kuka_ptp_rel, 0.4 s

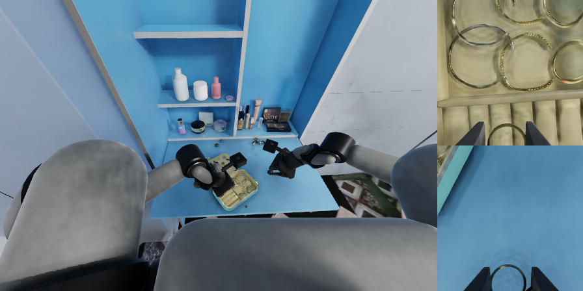R joints -8 72 -26 -140 28 51 -29, 413 -148 60, 21 43 -88, 88 -47 -2, 21. L joints -9 50 -44 -146 34 74 3, 349 27 59, 23 -41 -88, -86 -51 1, 20. Torso joints 520. Base. Camera 62 61 563, 70 0 -72, 0 -100 0

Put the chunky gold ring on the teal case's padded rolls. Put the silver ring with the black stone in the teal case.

R: PTP_REL {A1 -1.50, A2 2.01, A3 -2.91, A4 -2.05, A5 1.84, A6 -0.51, A7 3.39}
R: GRIP(7.7)
L: PTP_REL {A1 -1.93, A2 1.58, A3 -4.34, A4 1.78, A5 1.73, A6 -3.89, A7 2.19}
L: GRIP(8.6)
